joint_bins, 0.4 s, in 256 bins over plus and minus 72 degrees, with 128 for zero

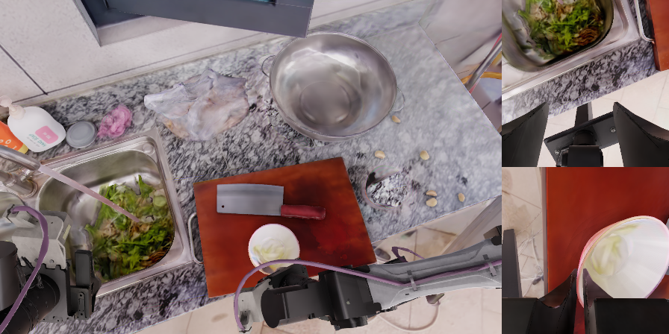R joints 81 60 36 -38 20 -16, 101 -110 80, 41 37 -83, 91 -5 42, 5. L joints -24 60 82 -76 0 1, 188 227 272, 53 -23 -82, -41 -91 -1, 64. Camera 46 -25 859, 37 -13 -92, -34 -94 0

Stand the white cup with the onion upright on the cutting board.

128 128 128 128 128 128 0 128 128 128 128 128 128 188
